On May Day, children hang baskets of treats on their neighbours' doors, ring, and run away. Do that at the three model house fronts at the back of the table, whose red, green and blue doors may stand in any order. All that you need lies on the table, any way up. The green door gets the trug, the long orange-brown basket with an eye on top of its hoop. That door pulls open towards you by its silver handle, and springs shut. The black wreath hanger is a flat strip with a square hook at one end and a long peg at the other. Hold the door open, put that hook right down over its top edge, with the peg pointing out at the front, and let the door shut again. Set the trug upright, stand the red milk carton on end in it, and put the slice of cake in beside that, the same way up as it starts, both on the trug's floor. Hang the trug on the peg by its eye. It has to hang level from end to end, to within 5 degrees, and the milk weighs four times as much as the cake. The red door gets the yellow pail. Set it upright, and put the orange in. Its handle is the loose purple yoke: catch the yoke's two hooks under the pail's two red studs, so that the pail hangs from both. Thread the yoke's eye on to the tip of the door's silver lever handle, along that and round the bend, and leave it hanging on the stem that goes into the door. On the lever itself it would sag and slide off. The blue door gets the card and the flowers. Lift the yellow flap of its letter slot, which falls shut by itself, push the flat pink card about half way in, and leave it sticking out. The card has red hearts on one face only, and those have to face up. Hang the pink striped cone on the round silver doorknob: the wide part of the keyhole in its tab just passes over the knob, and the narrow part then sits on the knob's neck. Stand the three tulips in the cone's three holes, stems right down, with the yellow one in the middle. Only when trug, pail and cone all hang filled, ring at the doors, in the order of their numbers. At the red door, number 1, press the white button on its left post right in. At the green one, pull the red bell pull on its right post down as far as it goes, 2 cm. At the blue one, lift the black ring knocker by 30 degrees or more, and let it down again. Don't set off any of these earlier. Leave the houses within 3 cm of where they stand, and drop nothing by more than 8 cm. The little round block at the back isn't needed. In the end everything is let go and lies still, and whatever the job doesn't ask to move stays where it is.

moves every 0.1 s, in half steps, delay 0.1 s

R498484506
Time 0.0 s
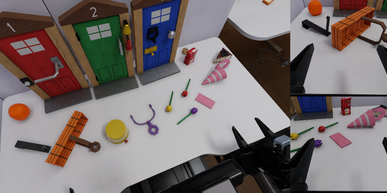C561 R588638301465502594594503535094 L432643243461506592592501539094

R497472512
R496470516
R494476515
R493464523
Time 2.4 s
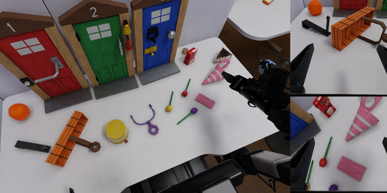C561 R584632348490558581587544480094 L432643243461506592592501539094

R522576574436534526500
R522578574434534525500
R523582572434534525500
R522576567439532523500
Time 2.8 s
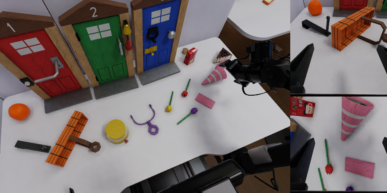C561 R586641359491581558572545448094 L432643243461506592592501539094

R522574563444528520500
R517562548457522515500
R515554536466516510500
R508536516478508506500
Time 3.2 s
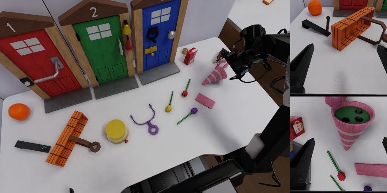C561 R589650369486594532556534425094 L432643243461506592592501539094

R507520509490504503500
R504512502
R503506499
R503504499
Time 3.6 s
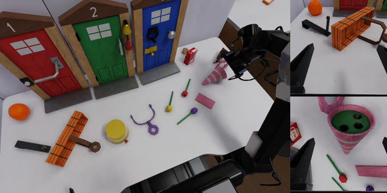C561 R590654370485595527554530422094 L432643243461506592592501539094

R503504499
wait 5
R497520503
R494536504
R492544503497502501500
R493530501
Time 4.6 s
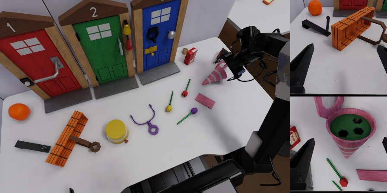C561 R590658371485595527552530420094 L432643243461506592592501539094

R492522503
R493520506
R492522503
R493518501
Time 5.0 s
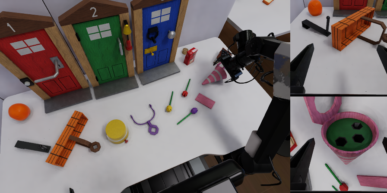C561 R590662372485595526552530420094 L432643243461506592592501539094

R495516502
R496516505
R496518505
R494516504
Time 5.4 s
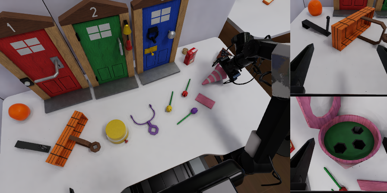C561 R589665373485595526552530420094 L432643243461506592592501539094

R495510502501498498460
R495504502501498498460
R495502502501498498460
R496500500501500498460
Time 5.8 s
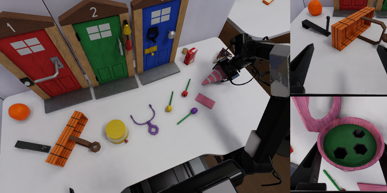C561 R589666373485595526552530420068 L432643243461506592592501539094

R496502500500500500460
R496502500500498500460
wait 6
R502476501
R504454502503500499490
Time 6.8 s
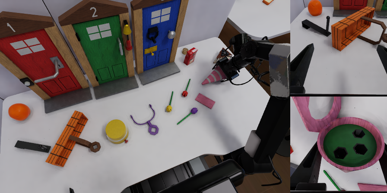C561 R589666373486596526552529420068 L432643243461506592592501539094

R497436503506500496490
R487424505511498494490
R462428504520494482490
R445436503528494473490
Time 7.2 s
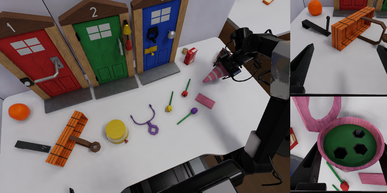C561 R587658372490596527555528421068 L432643243461506592592501539094

R414436499537486463490
R400434496542484455490
R385432496545480453490
R382434497545480453490
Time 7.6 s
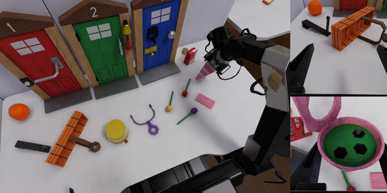C561 R573648373516586548568526432068 L432643243461506592592501539094

R387438497543482453490
R385442496541482452490
R389448498539482453490
R393456497537484452490
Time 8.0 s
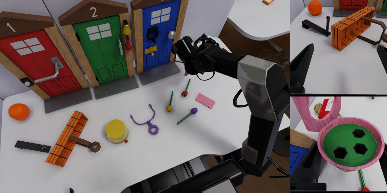C561 R553636373535558573583517446068 L432643243461506592592501539094

R408464497531488461490
R421472498525488469490
R446480500518492477490
R463482500515496484490
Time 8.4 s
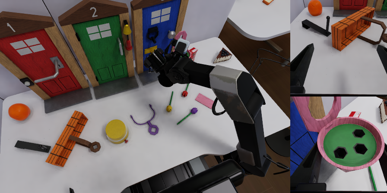C561 R536630372541532586590501457068 L432643243461506592592501539094

R482486501510500491490
R495490502
R503490503
R506488502
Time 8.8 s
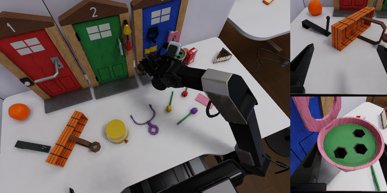C561 R532629372541526587591497458068 L432643243461506592592501539094

R506486502
R506488502
R504490500
R504494500
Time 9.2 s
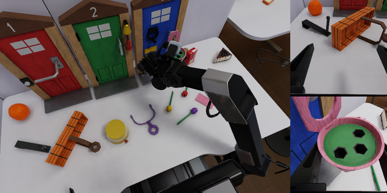C561 R532628372541525588591498458068 L432643243461506592592501539094

R504498502
hold
hold
hold
